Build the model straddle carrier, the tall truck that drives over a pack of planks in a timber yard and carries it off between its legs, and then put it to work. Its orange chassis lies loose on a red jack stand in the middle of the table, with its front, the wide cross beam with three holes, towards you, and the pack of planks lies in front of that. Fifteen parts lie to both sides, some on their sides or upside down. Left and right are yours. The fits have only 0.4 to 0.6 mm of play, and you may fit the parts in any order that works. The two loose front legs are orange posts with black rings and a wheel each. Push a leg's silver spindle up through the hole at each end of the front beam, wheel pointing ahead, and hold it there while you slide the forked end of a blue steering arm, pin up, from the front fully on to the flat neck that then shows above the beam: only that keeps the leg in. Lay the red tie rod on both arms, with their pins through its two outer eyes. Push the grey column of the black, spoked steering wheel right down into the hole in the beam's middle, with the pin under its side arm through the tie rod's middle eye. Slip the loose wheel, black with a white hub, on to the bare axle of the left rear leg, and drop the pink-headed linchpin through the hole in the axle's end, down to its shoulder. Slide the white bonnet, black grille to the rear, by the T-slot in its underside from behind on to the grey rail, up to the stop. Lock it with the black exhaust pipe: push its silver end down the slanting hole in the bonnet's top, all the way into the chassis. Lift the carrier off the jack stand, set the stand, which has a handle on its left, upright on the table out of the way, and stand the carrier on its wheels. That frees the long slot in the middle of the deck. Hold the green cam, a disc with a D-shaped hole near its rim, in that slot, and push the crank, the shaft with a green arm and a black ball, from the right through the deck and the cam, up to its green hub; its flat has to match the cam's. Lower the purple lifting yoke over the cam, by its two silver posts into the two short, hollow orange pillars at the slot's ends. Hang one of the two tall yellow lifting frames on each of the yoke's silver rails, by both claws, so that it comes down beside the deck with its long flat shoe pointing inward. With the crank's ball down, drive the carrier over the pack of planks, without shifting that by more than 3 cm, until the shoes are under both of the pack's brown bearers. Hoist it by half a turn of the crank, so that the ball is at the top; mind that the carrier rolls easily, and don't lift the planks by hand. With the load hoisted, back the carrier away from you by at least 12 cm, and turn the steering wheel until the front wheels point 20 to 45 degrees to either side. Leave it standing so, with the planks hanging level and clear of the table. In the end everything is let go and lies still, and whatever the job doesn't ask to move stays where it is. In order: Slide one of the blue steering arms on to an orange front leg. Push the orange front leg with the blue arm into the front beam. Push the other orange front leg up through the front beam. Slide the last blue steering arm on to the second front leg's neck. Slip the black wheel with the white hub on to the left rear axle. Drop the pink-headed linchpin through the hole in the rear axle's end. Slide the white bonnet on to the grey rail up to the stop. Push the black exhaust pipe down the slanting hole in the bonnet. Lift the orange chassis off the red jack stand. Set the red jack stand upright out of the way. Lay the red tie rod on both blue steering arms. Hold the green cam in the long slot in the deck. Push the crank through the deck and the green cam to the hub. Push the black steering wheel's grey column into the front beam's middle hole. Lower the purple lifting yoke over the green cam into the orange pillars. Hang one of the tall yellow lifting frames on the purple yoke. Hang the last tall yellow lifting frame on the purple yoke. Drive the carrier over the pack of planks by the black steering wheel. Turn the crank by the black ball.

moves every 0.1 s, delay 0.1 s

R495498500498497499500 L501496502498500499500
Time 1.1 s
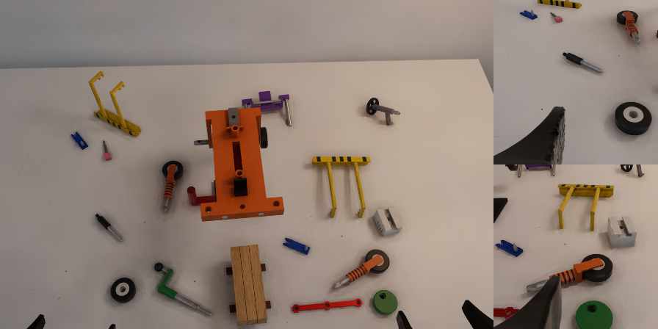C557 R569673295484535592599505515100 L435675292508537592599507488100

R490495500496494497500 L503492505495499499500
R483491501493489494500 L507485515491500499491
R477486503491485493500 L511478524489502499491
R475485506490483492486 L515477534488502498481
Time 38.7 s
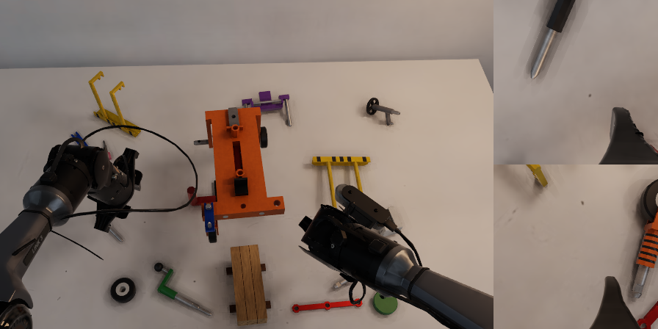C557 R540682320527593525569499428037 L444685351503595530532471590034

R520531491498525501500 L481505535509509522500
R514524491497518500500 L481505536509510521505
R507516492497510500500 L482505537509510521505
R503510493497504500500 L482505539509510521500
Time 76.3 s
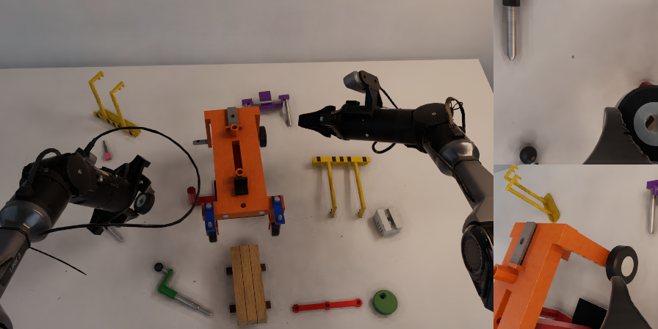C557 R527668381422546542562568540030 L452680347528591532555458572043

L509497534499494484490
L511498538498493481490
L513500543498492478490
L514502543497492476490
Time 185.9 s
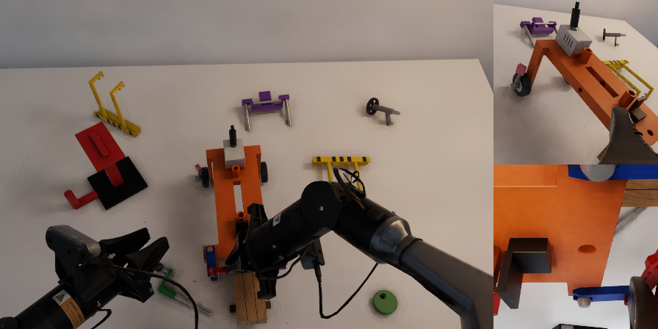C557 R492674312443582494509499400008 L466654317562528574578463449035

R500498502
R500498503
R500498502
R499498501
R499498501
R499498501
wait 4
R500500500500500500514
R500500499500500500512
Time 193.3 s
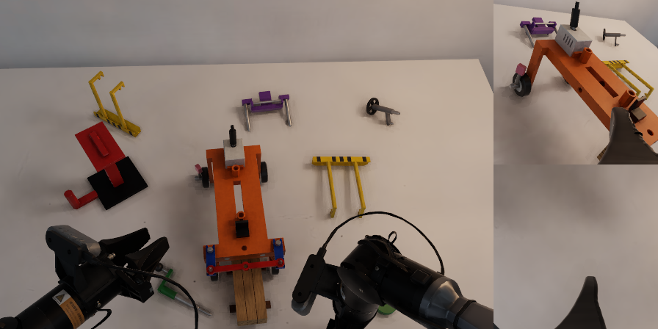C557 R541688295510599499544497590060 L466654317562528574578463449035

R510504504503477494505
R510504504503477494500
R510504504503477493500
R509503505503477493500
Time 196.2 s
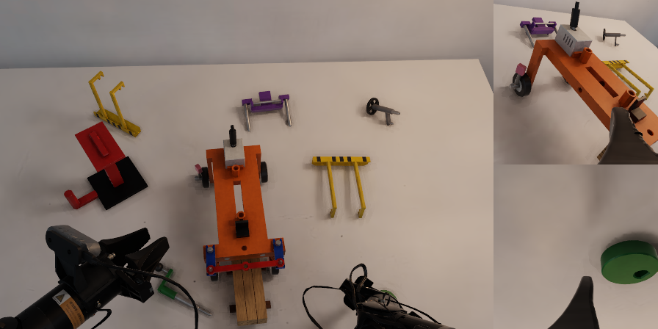C557 R557695303531587538424499565064 L466654317562528574578463449035

R506512505
R505510504
R505510503
R506511503
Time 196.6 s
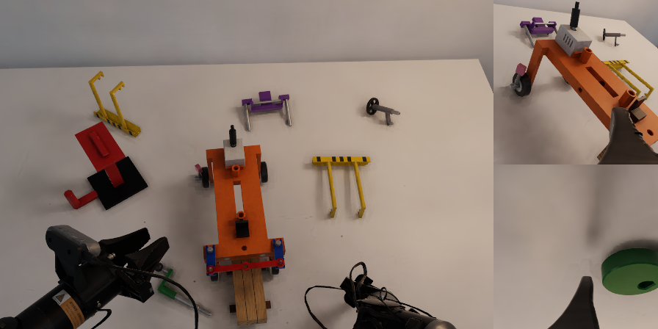C557 R558699305531587538423499564064 L466654317562528574578463449035

R506510503
R505509502
R505509502
R505507501500502500492
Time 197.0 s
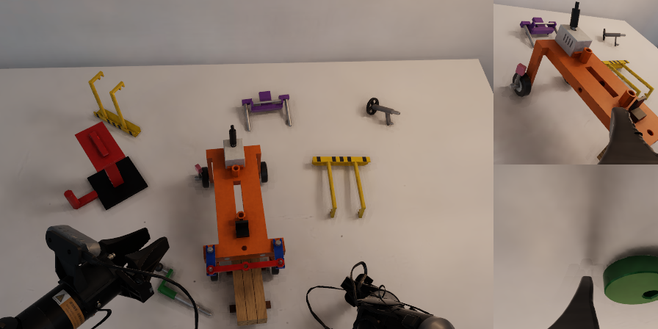C557 R559701306531587538423499564064 L466654317562528574578463449035

R504506501500502500492
R503504500500502500495
R503503500
R504503499499503499500
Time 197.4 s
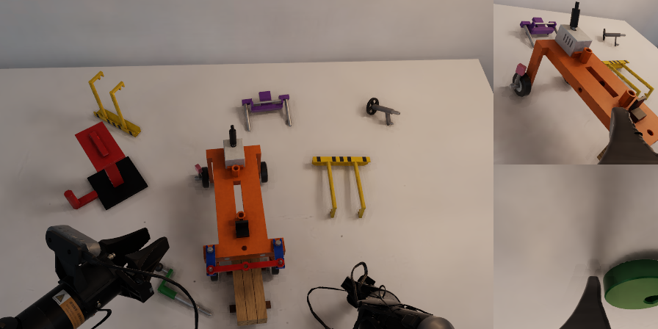C557 R559702306530587538423499564057 L466654317562528574578463449035

R504503499499503499500
R503502500499502499493
R502501500500502500493
hold
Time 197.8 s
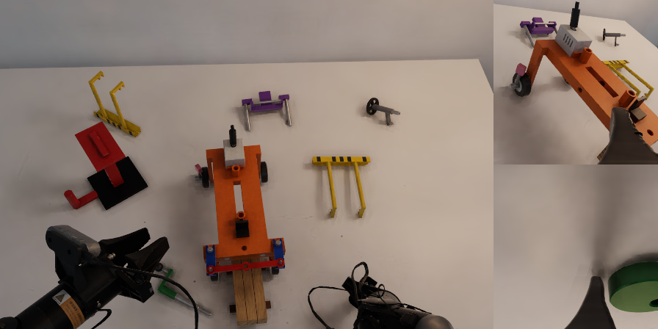C557 R560702306531587537424500565052 L466654317562528574578463449035

hold
hold
hold
R500500500500500500460
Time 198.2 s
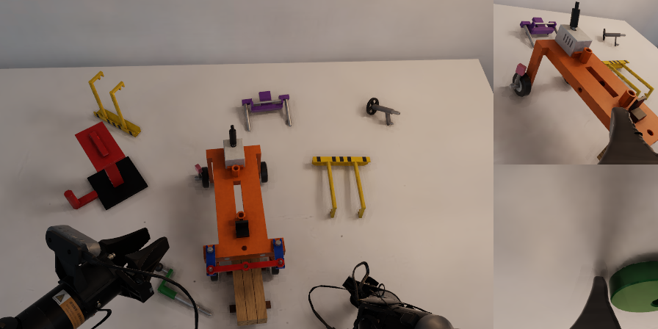C557 R560703306531587537424499565050 L466654317562528574578463449035

R500500500500500500460
R500500500500500500460
R500500500500500500460
R500500500500500500460
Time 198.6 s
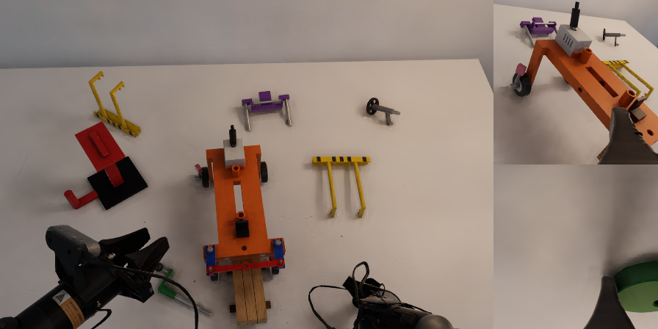C557 R560703306531587537424499565041 L466654317562528574578463449035

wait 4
R500490500
R500481500
R499479502503502504490
R497481504506504508490
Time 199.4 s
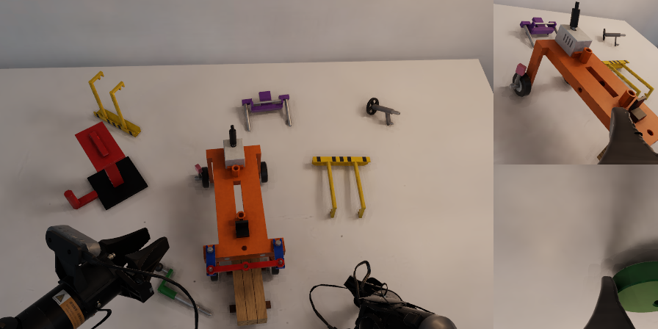C557 R561700306532587537425499566041 L466654317562528574578463449035

R496485505508506511490
R495489504508506513490
R495492503508506513490
R495494502507506513490
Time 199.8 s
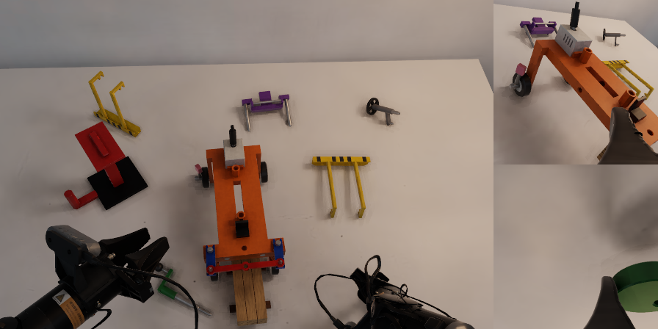C557 R560696307525588541430487570041 L466654317562528574578463449035

R494494503507505512490
R494494503506504512490
R494494503506504512490
R493495502506504512490
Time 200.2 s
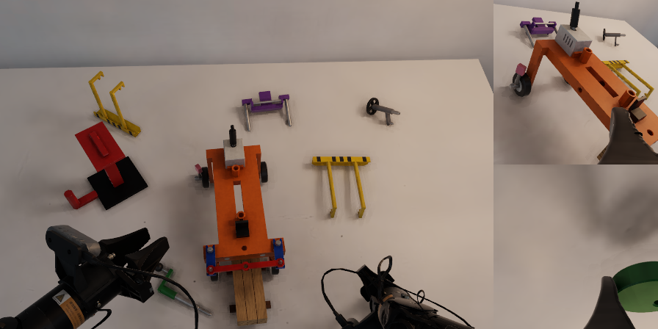C557 R559695307518588544437476574041 L466654317562528574578463449035

R492496501505505513490
R492496501505505514490
R491495502505506516490
R489495501505507518490
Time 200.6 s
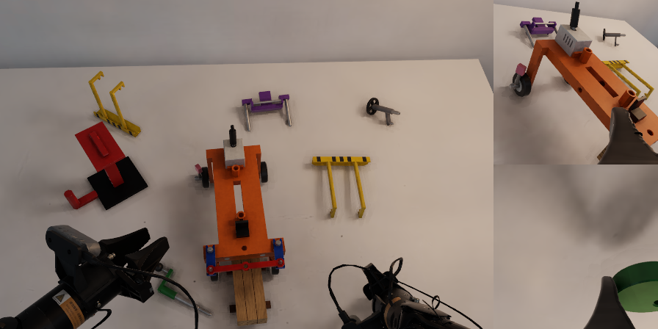C557 R558695307510588547446465577041 L466654317562528574578463449035

R486496500505508521490
R485496499505509523490
R484496500504510524490
R483496501503510524490
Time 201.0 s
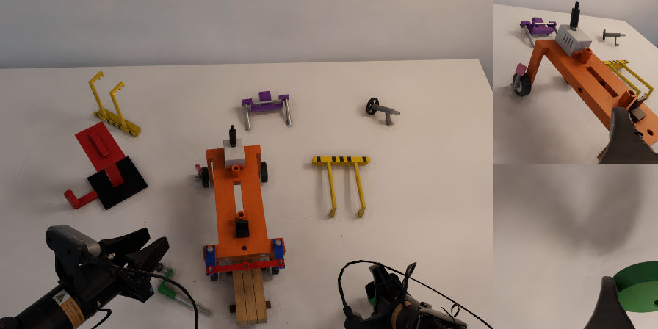C557 R555695307497587550461453579041 L466654317562528574578463449035

R483495502503509523490
R483494502503509522490
R484493503503508522490
R485492503502508521490
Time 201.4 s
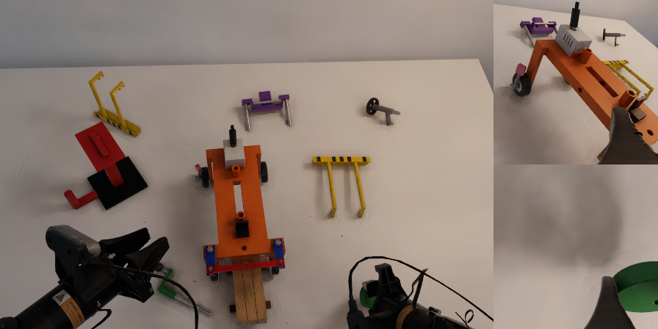C557 R552695306484584552481446582041 L466654317562528574578463449035

R485491504502508521490
R485490505502507521490
R485488507502506522490
R485487508502506524490
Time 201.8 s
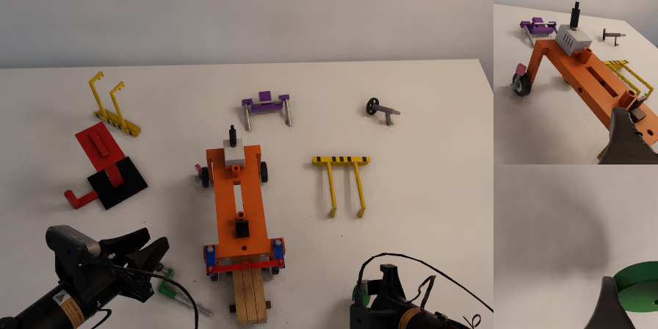C557 R548694307473579555503444583041 L466654317562528574578463449035

R484487508500505525490
R483488506499504525490
R484489506498504525490
R486489508498505525490
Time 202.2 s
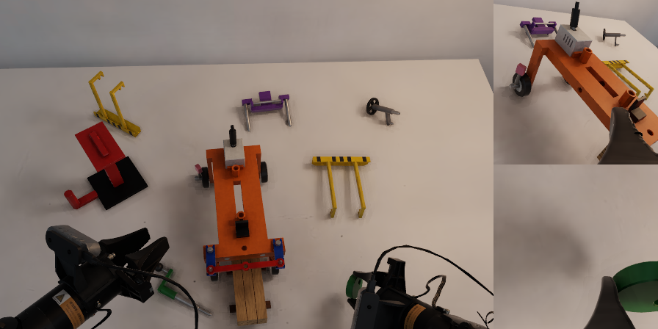C557 R544691310459570558524447581041 L466654317562528574578463449035

R488490508497504525490
R488490508496502525490
R490493506494500524490
R491495504492498524490
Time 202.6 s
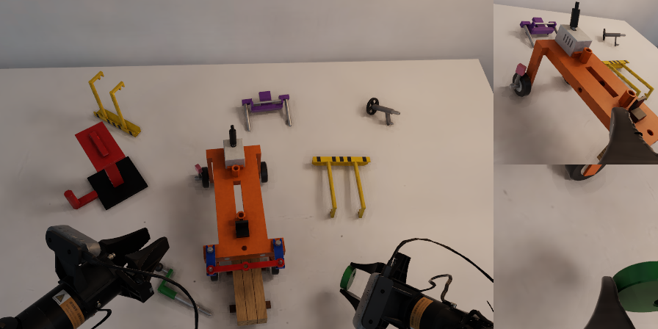C557 R542690313446561558542460582041 L466654317562528574578463449035

R495498502490496522490
R497499502489495521490
R499501499489494518490
R500503497489493516490
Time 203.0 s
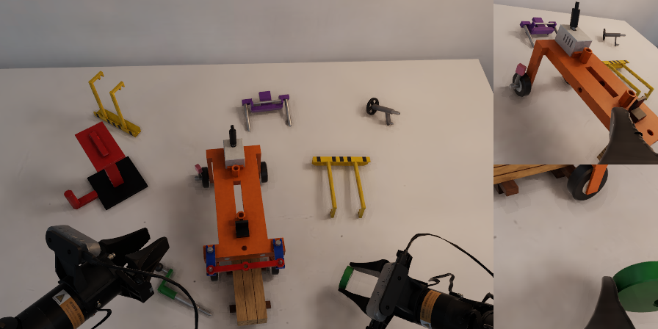C557 R542692313432555549548483586041 L466654317562528574578463449035

R501504496491494513490
R501505496493495511490
R499505498497496507490
R498504500500497504490
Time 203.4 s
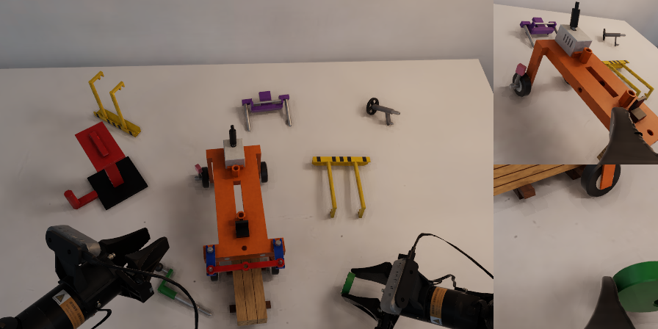C557 R543695311424552539545500589041 L466654317562528574578463449035

R498503502502498502490
R498503503504498502490
R498501504504499502490
R498500505504500502490
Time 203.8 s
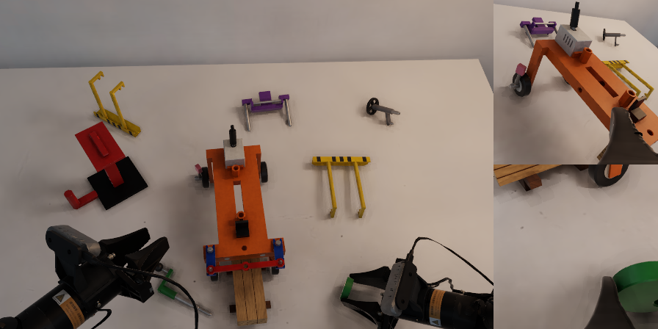C557 R543698310422551536543503590041 L466654317562528574578463449035

R498500505504500501490
R498499504503500501490
R498498503
R499498502
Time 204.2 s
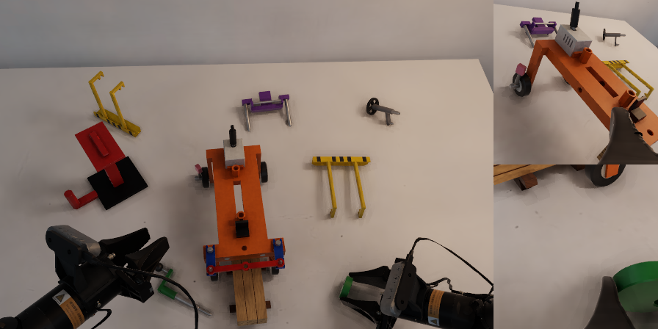C557 R543699311422550537544502590041 L466654317562528574578463449035

R498498501
R498498501
R499498501
R499499501
R498499501
R498498501
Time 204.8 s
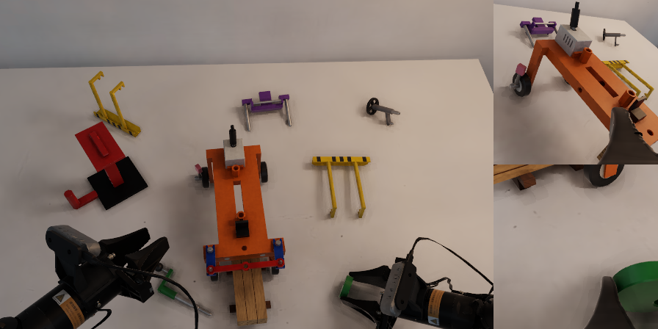C557 R543699312422550538544501590041 L466654317562528574578463449035

hold
hold
hold
R500499500501500501520 L501501503497497499500
R500499500501500501520 L502502506495494498500
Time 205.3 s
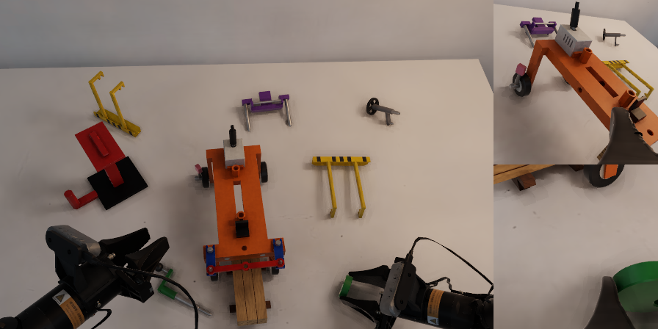C557 R543699312422550538544501590042 L466654317562528574578463449035

R506496497500500500517 L502505511491488498500
R512494493 L501507515489484498500
R516487492500503499500 L500510516486482500500
R516482491501504499500 L499513515485481502500
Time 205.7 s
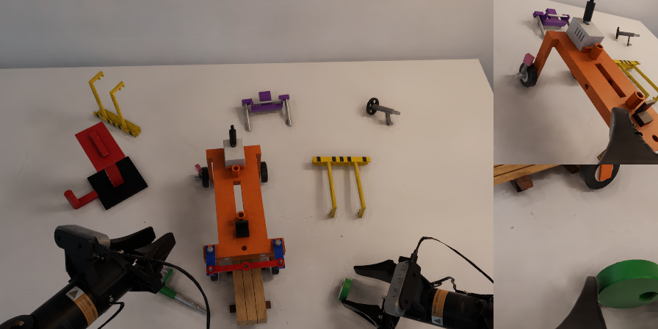C557 R545697312422549539545499589059 L467655320554534577582457461035

R508473497504505499500 L498513512484481504500
R501467503507505498500 L497513509484481506500
R495468515508502499500 L495510507485482507500
R492472525508500500500 L494507505486484506500
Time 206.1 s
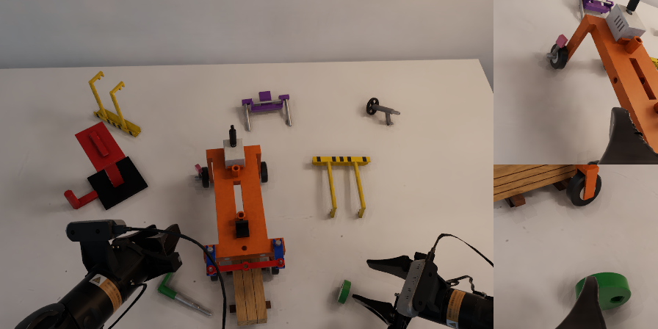C557 R547688312425547546548493587059 L468659323538549579588456485035

R493477529507499500500 L495505503489486505500
R493476533507499501500 L495504501489488504500
R491475534507498502500 L495503501489488504500
R490476533507498503500 L495503501489489503500
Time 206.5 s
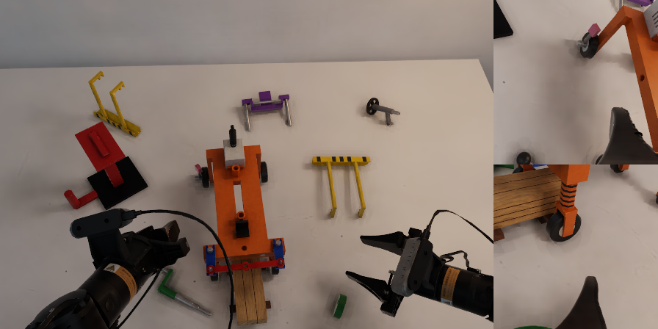C557 R544680321423542547546485588059 L467661324524560576591459504035

R485475529507496504500 L495505499488489502500
R480474526507495505500 L495506498487490502500
R479474523506494506500 L496506497488490501500
R486483515503497504500 L497509495486490500500
